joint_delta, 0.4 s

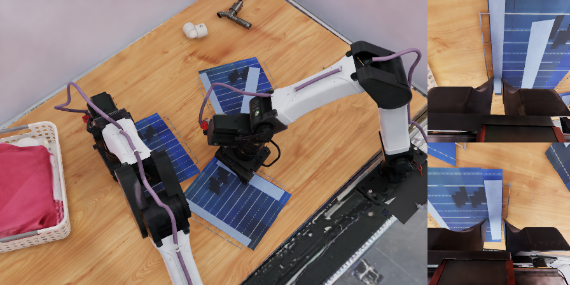R joints 50 108 71 -41 9 35, 233 -37 19, 24 5 -97, 23 -97 0, 40. L joints -16 125 97 -47 -2 -5, 425 185 17, 23 -4 -97, -18 -98 0, 19. Camera -190 460 1186, 39 -36 -85, -68 -74 0

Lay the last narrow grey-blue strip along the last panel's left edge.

R501469501489501505498 L500497500500499496515
